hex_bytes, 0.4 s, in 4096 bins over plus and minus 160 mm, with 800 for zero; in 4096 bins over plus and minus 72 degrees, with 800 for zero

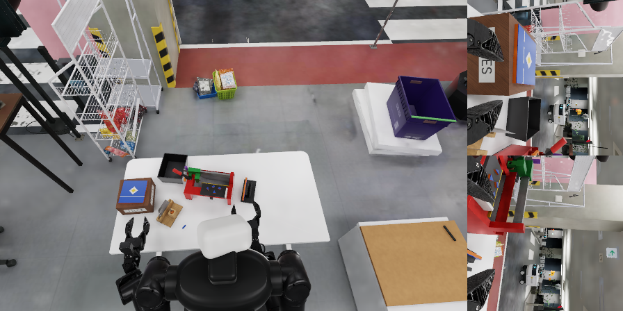R 48 1253 530, -24 -6 97, 97 -7 23, 92. L -494 1291 449, -8 10 99, 100 1 8, 56. Camera 1424, 0 84 55, 100 0 0

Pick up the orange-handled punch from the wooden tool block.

800800800800800800000947D257BF7B77127FAB92
